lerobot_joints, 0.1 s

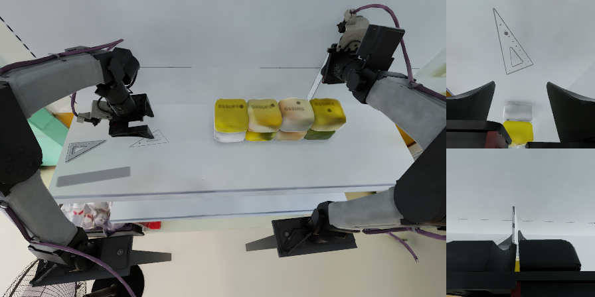R joints -13 85 60 -1 -8 -10, 440 -394 190, 90 -6 -44, -3 -100 9, 2. L joints -17 113 87 -64 2 -111, 356 160 63, 0 -4 -100, 100 6 -1, 82. Camera -32 -10 618, 46 -9 -88, -10 -99 5
{"right_j1.pos": -13.3, "right_j2.pos": 85.2, "right_j3.pos": 60.1, "right_j4.pos": -1.1, "right_j5.pos": -8.1, "right_j6.pos": -9.6, "right_grip.pos": 2, "left_j1.pos": -17.3, "left_j2.pos": 112.8, "left_j3.pos": 87.3, "left_j4.pos": -63.9, "left_j5.pos": 1.9, "left_j6.pos": -110.8, "left_grip.pos": 95}

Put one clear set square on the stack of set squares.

{"right_j1.pos": -15.0, "right_j2.pos": 85.9, "right_j3.pos": 60.1, "right_j4.pos": -2.1, "right_j5.pos": -11.0, "right_j6.pos": -11.0, "right_grip.pos": 0, "left_j1.pos": -19.5, "left_j2.pos": 114.2, "left_j3.pos": 88.3, "left_j4.pos": -63.7, "left_j5.pos": 0.4, "left_j6.pos": -112.7, "left_grip.pos": 96}
